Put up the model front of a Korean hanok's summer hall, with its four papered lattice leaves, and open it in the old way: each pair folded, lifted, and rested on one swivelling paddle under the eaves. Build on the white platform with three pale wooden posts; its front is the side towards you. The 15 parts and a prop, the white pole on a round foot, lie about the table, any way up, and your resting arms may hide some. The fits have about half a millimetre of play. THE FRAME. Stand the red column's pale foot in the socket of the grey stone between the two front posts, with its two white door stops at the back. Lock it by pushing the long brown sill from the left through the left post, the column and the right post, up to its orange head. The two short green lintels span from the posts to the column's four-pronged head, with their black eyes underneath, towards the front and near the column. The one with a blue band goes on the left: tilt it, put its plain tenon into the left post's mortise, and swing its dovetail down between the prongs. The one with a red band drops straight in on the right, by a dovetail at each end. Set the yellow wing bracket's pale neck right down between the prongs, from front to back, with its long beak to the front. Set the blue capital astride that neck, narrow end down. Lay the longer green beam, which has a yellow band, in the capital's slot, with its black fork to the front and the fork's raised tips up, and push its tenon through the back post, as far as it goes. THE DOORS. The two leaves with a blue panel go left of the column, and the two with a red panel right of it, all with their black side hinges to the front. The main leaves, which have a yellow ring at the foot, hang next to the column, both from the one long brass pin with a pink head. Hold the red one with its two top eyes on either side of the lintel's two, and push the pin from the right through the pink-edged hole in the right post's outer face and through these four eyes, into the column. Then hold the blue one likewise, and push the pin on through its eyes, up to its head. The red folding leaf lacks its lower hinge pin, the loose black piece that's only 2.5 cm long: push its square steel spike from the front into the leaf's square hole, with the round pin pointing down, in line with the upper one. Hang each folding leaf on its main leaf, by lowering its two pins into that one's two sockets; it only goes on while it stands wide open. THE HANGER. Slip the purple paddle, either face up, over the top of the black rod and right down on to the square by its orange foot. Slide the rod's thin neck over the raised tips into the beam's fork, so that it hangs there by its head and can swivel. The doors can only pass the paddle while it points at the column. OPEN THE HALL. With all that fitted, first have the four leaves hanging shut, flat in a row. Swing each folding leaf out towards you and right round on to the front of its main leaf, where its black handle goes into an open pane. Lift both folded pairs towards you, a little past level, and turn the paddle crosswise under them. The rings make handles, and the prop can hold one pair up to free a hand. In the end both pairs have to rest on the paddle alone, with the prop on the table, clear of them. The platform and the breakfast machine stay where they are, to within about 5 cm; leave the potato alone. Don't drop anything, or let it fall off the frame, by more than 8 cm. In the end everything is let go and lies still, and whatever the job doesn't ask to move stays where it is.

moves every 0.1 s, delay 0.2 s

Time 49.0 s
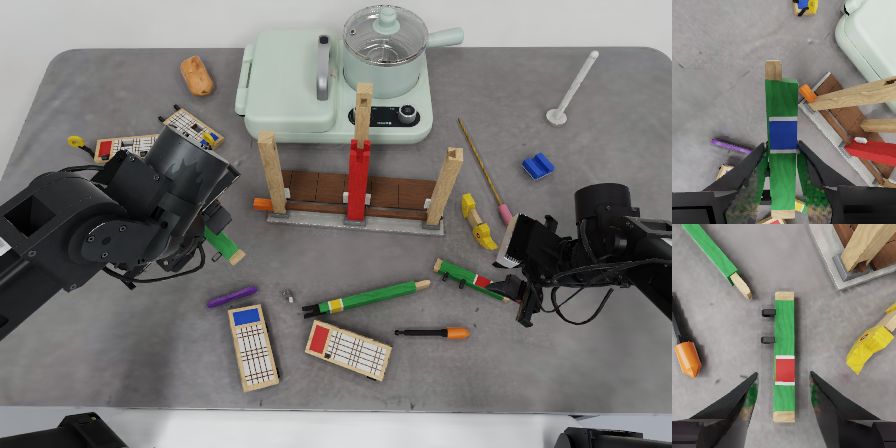C560 R561664319455587522545500589039 L460625324499583556569460560019

L545470548528486478490
L547473547528485473490
L547478547529484469490
L540485541529484464490
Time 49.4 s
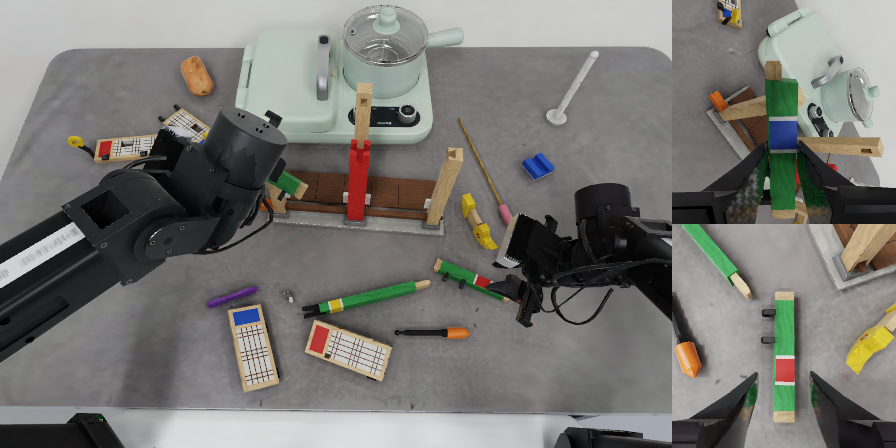C560 R561664319455587522545500589039 L481615342510557581543424549019

L533489535529485461490
L518492524527486460490
L506495515525488461490
L494500506520490468490
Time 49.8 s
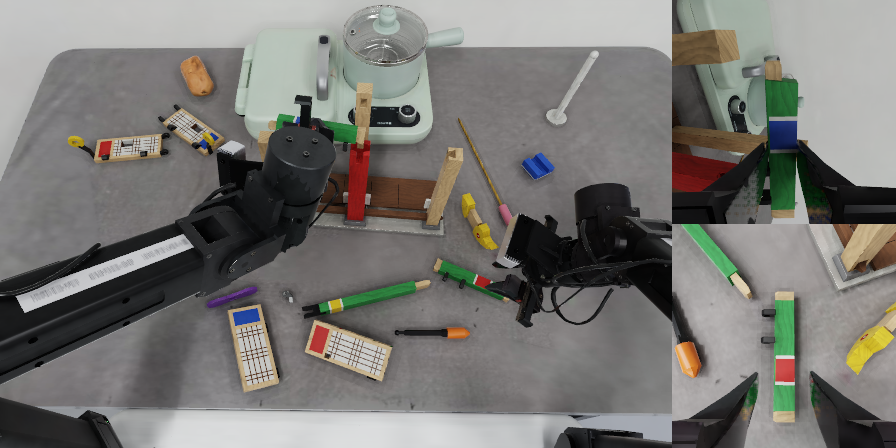C560 R561664319455587522545500589039 L496616354514524596498403524019

L488504500515492475490
L489506499509495486490
L491507500504497493490
L493505501502498498490
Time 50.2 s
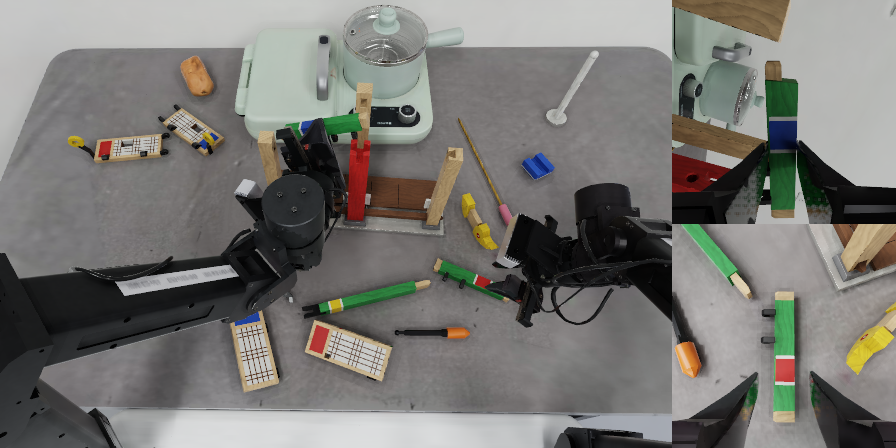C560 R561664319455587522545500589039 L495619355511502599467406505019

L494504501
L495503501
L495503501
L495504501
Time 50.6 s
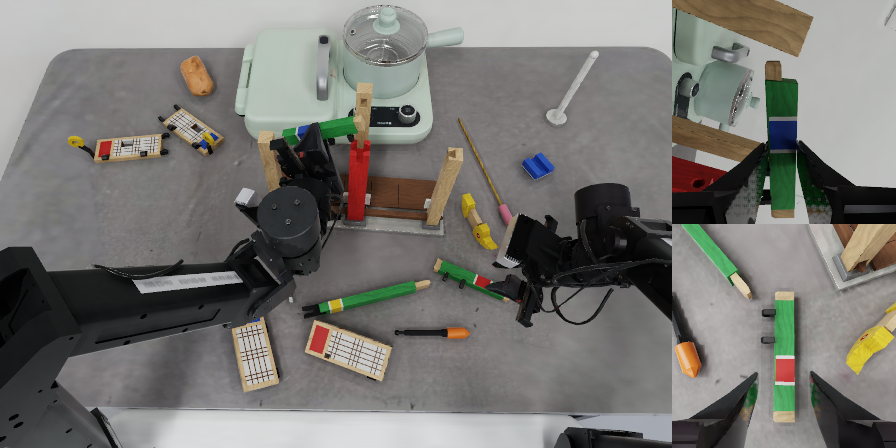C560 R561664319455587522545500589039 L495620355510500599464407503019

L496504500
L496504500
L496504501
L496503501
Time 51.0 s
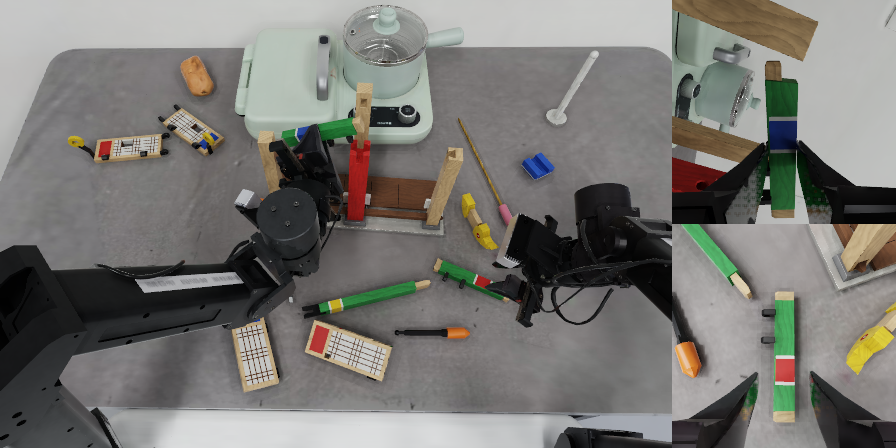C560 R561664319455587522545500589039 L494621355510500599464407503019

L496502501
L495501500
L495501500
L496501501
L496500501
